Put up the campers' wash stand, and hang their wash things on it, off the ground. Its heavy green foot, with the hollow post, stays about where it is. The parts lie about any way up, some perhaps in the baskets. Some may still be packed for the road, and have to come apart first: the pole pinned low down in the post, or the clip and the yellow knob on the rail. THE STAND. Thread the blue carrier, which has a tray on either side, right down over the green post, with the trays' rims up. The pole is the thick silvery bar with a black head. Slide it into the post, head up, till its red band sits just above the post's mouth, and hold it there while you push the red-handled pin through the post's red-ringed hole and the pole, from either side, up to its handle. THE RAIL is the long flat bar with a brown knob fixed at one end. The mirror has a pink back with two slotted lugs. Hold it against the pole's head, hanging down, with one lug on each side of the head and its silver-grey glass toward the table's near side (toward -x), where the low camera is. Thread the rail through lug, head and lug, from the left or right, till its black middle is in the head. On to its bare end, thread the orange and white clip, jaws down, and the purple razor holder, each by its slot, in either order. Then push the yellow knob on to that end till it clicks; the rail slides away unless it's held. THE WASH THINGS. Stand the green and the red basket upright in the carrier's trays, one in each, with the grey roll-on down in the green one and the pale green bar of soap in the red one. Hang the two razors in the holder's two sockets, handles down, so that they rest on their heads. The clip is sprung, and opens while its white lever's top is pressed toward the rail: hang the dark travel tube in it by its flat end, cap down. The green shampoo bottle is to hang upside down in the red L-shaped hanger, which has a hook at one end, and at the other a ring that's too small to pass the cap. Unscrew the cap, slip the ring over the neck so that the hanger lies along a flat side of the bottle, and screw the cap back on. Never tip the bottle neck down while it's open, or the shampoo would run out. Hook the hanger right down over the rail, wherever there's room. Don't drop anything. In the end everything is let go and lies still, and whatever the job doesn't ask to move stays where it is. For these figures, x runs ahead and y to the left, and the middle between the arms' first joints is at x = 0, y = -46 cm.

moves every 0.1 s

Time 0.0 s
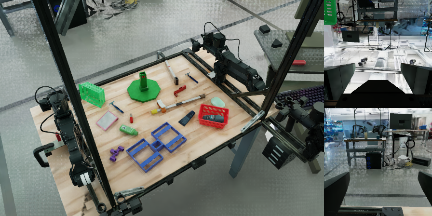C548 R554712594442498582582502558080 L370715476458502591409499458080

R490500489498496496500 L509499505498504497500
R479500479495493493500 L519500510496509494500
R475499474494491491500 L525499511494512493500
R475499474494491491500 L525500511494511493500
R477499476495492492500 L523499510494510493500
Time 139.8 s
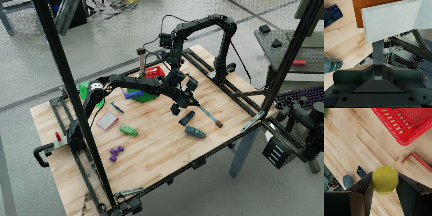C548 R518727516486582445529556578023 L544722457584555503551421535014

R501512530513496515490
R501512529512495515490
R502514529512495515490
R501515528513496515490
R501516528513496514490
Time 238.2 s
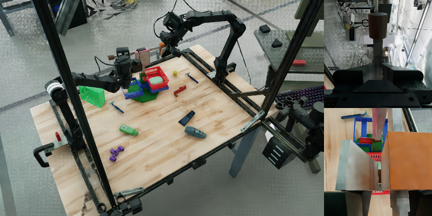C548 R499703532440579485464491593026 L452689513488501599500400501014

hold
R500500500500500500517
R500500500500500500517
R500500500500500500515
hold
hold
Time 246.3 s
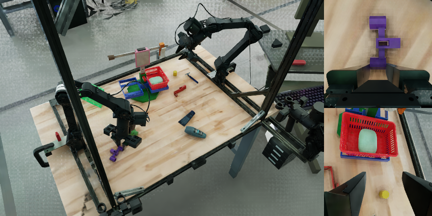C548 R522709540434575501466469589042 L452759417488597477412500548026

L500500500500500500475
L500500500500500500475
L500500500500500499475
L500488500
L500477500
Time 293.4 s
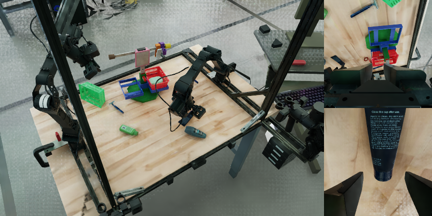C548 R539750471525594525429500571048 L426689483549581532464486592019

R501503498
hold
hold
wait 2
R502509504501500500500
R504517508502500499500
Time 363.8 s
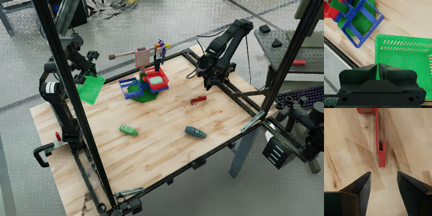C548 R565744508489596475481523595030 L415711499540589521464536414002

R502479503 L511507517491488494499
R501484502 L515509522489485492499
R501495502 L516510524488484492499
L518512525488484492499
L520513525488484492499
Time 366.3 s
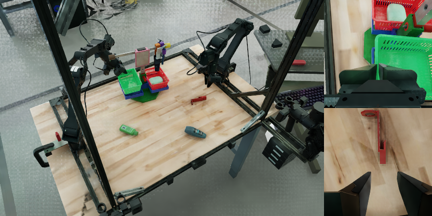C548 R565739509489596475481523595030 L448732530559580509536484408002

L501501501
hold
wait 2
L501506501499501499499
L501511502
L500510501
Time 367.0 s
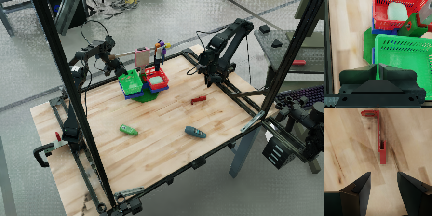C548 R565739509489596475481523595030 L449735531560580507535482408002

L499508501
L500509500
L500509500
L500507500
L500504500
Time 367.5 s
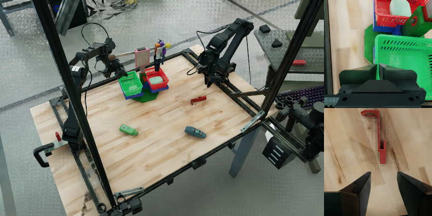C548 R565739509489596475481523595030 L449738531560580508536482408002

L500504500
L500506499
L499506500
L500505500
L500504500
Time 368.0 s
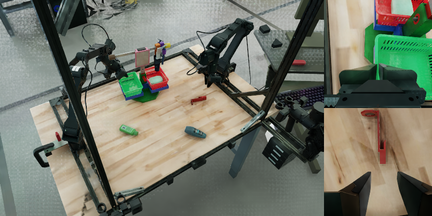C548 R565739509489596475481523595030 L449740531560580508536482408002

L500503500
L500502499
hold
L500502499
L500502499
L500503499
L499502500
hold
L500501500500500501525
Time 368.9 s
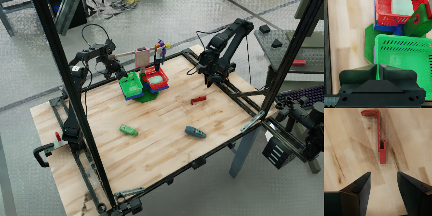C548 R565739509489596475481523595030 L449740531560579508535482408004

L500501500500500501525
L500500500500500500519
hold
hold
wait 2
L495492499
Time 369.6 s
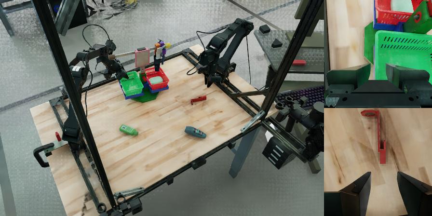C548 R565739509489596475481523595030 L449741531559580507535482408026

L489486498
L487481498
L487482499
L481483492500501500500
L474485484500502501500
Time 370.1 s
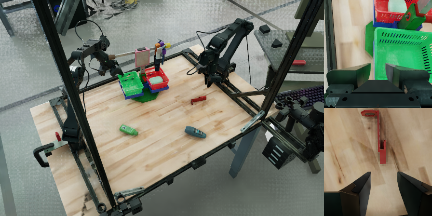C548 R565739509489596475481523595030 L441733529559580507535482408026

L481491487
L484492485500502501500
L480489480500502501500
L475487475500503501500
L485491485
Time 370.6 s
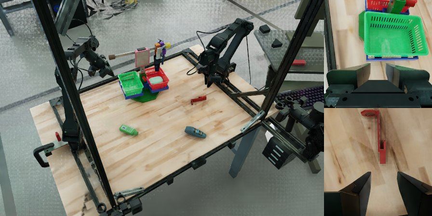C548 R565739509489596475481523595030 L431727520558581505531483407026

L490493482500502501500
L489490474501503501500
L486489467500503501500
L492491465500503502500
L498493463500504502500
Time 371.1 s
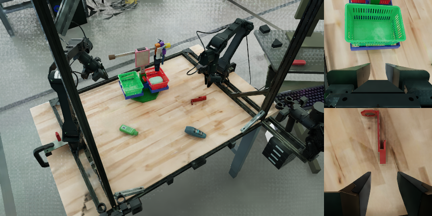C548 R565739509489596475481523595030 L426722505557582502527484405026

L501494463501504501500
L506496465501504501508
L512498465501504502508
L515499466500504502505
L509499479
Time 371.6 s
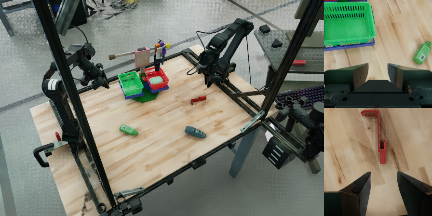C548 R565739509489596475481523595030 L430720489555583499521485403033

L512500480500502500506
L517502475501503501506
L522503470501504501500
L514502481
L515502483500503501507
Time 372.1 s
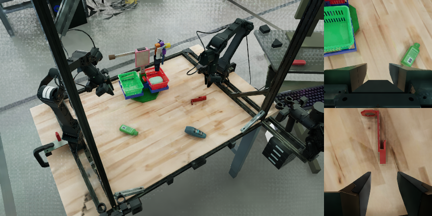C548 R565739509489596475481523595030 L438721478554584497516486402038

L520502479501504501507
L526504474501504501500
L516503484
L518503485500503501506
L523504482501504501506
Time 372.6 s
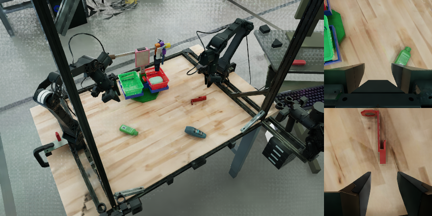C548 R565739509489596475481523595030 L449723468552585495510488401048

L529505477501504501500
L518504485
L519504487501503501506
L525505484501504501506
L531507480501505501500
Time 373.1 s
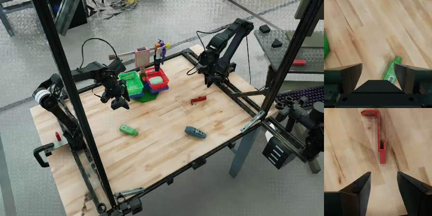C548 R565739509489596475481523595030 L461725459550586493504490401055

L519504487
L520504489501502500506
L526506487501503501506
L533507483501505501500
L521504489500503500500
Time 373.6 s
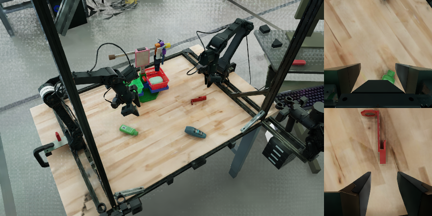C548 R565739509489596475481523595030 L473728452549587491498491400061

L521504491501503500507
L527506490501503501507
L534508485502505501500
L521505491
L522505493501503500500
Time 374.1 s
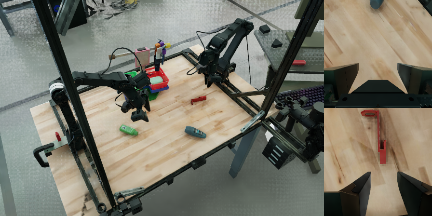C548 R565739509489596475481523595030 L485732447547588490492493401067

L529506491501503500500
L535508489501504500500
L522505494
L522505495501503500500
L529507494502504500500
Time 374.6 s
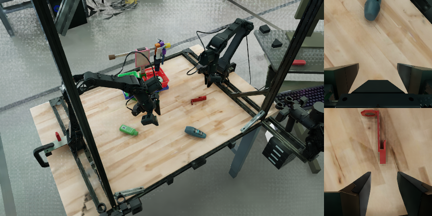C548 R565739509489596475481523595030 L499735443546588489486495401067

L535509492502505500500
L522506495501503500500
L523505497501503500500
L530507498501504500500
L537509496502505500500
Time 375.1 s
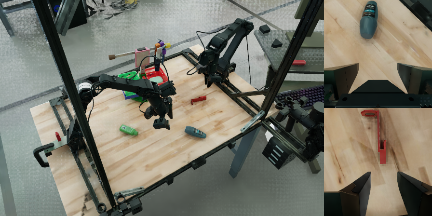C548 R565739509489596475481523595030 L513739441545588487479497402067

L522506497501503500500
L523506500501503500500
L527508501501504500500
L529507501502504499500
L523506500502503499500
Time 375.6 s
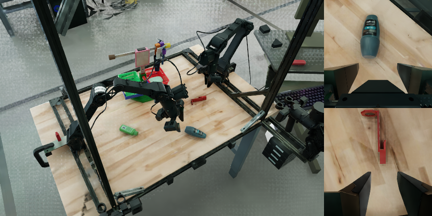C548 R565739509489596475481523595030 L526743440544589487473499404067

L513503500
L511502502500501500500
L511502502500502500500
L512503502
L509503501
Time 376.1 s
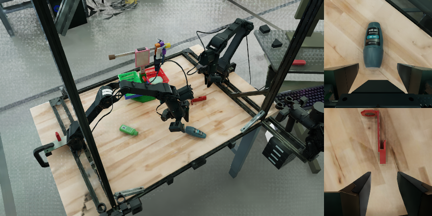C548 R565739509489596475481523595030 L532745441544589486471500404067

L508502501501501500500
L506501501
L506500501
L505501500
L505501501500501500500
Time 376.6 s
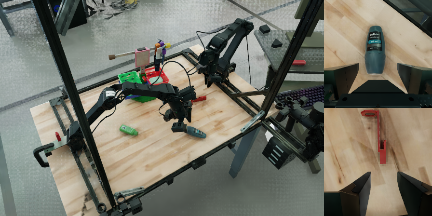C548 R565739509489596475481523595030 L535746441544589486470500405067

L505502502
L503501501
hold
hold
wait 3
L504507499
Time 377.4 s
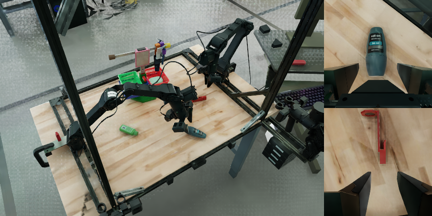C548 R565739509489596475481523595030 L536747442544589486469500405067

L508516498
L510520498
L510519497
L506510500501500500460
L502503500500500500460
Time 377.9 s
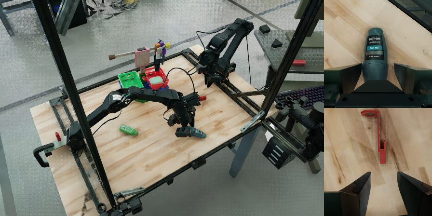C548 R565739509489596475481523595030 L539755440543589486469500405051

L501500500500500500460
L501500500500500500460
L501499500500500499460
L500499500500500500460
L494489499
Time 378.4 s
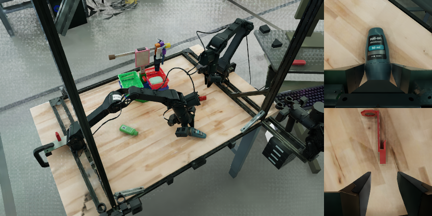C548 R565739509489596475481523595030 L539754440543589486469500405046

L490479499
L488473499
L488473499
L492485499
L497494500
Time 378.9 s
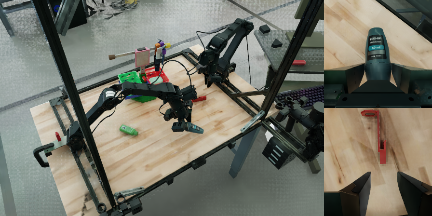C548 R565739509489596475481523595030 L535744440543589486469500405046

hold
hold
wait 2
L497498502504504499490
L494496502508508499490
L491494503511513499490
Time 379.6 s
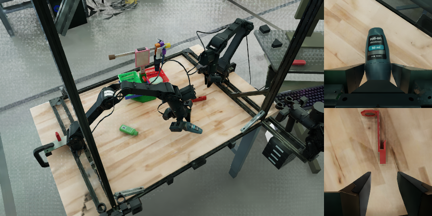C548 R565739509489596475481523595030 L533743440543590488462506408046

L489493504512515500490
L487492503513516500490
L487491504513516500490
L487491505513516500490
L486491504513516501490
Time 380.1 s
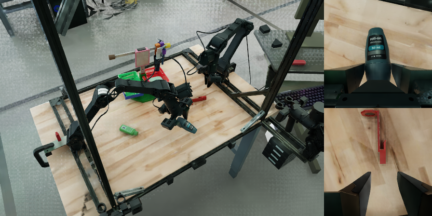C548 R565739509489596475481523595030 L527738442541591495438524426046

L486491504513516501490
L485491504513516502490
L485491504512516502490
L485490504512516502490
L485492505512516503490
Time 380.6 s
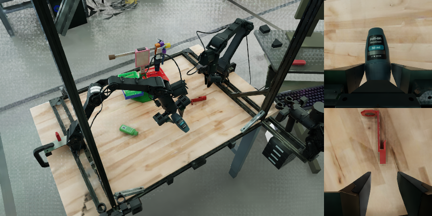C548 R565739509489596475481523595030 L520733444538592503419535452046

L485490505512517503490
L485490505512517504490
L485490505512517504490
L484491505511516504490
L484491506511516504490
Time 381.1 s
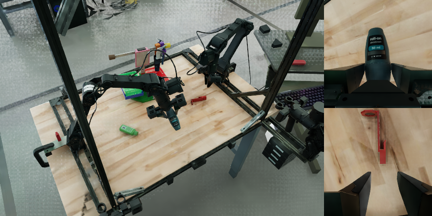C548 R565739509489596475481523595030 L513728446534594510408535486046

L483491506511516505490
L484491506511517505490
L484492506510517506490
L483492507510517506490
L483491507510517506490
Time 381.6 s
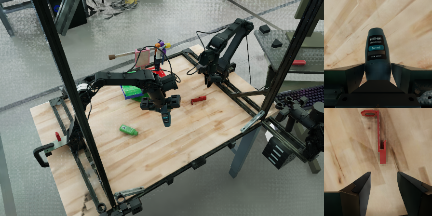C548 R565739509489596475481523595030 L505724448530594516405526519046

L483492508510517506490
L484492508509517507490
L483493509509517508490
L484492509509517507490
L484493509508517507490
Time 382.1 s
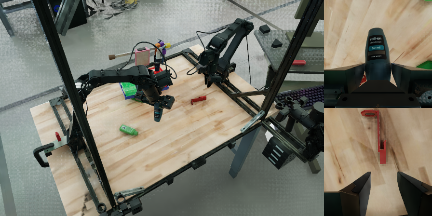C548 R565739509489596475481523595030 L497720452525594522414511550046

L484493509508517508490
L483494510508517508490
L484494511508517508490
L484495512508517509490
L484495513508517509490
